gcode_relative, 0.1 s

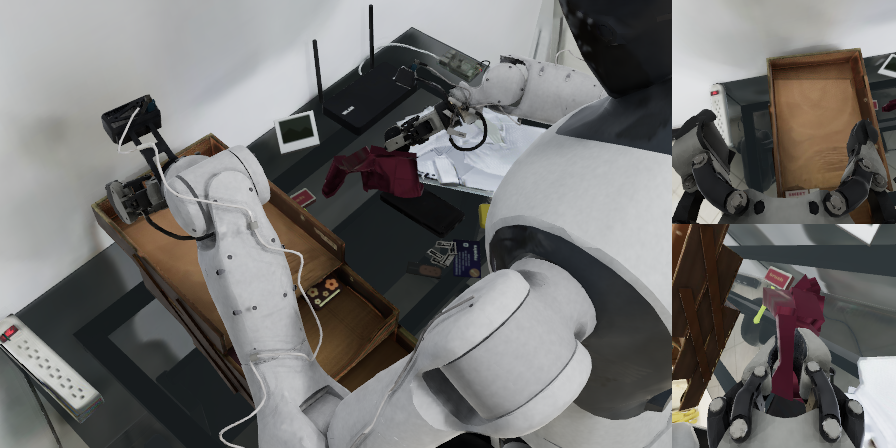R 504 -238 111, 52 71 -47, 43 -69 -58, 16. L 558 243 358, 79 -12 -60, -16 -99 -1, 120. Camera -110 595 1137, 42 -47 -78, -74 -67 0

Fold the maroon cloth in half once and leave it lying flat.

T1 G91 G1 X-6.2 Y2.7 Z-0.3 A-0.3 B-0.4 C-3.9 S12.3
